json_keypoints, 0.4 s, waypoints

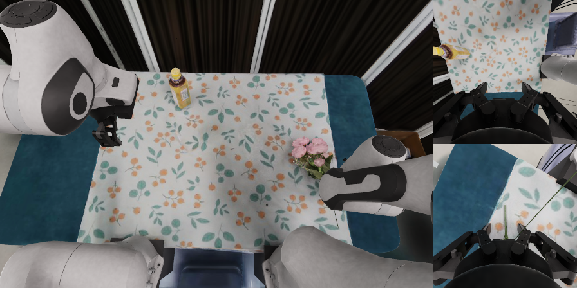R 232 -408 34, -16 -6 -98, -45 89 2, 65. L 329 244 308, -2 0 -100, -100 1 2, 85. Camera 76 -10 860, 36 2 -93, 4 -100 0
{"right": {"points": [251.2, -400.3, 152.3, 251.0, -445.6, 33.3, 212.6, -369.8, 34.9]}, "left": {"points": [331.5, 244.0, 428.2, 276.7, 245.2, 309.3, 381.6, 243.7, 307.2]}}

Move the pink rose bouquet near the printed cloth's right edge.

{"right": {"points": [249.2, -393.1, 262.4, 254.5, -449.3, 144.2, 205.4, -356.9, 144.4]}}
